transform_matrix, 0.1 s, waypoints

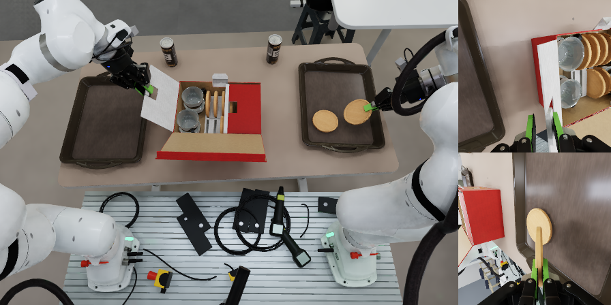R 386 -501 106, -2 76 -65, 0 -65 -76, 8. L 418 238 220, -10 -39 -92, -7 -92 39, 25. Camera -151 -9 959, 42 0 -91, -4 -100 -1
right matrix: 1.000 0.003 -0.017 0.386 0.015 -0.653 0.757 -0.501 -0.008 -0.757 -0.653 0.106; gripper: 0.008
left matrix: 0.993 -0.067 -0.096 0.418 -0.099 -0.917 -0.386 0.238 -0.062 0.393 -0.917 0.220; gripper: 0.025

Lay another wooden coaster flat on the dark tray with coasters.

right matrix: 1.000 0.016 -0.018 0.389 0.024 -0.645 0.764 -0.509 0.000 -0.764 -0.645 0.082; gripper: 0.000
left matrix: 0.993 -0.068 -0.097 0.418 -0.100 -0.921 -0.376 0.238 -0.064 0.383 -0.922 0.221
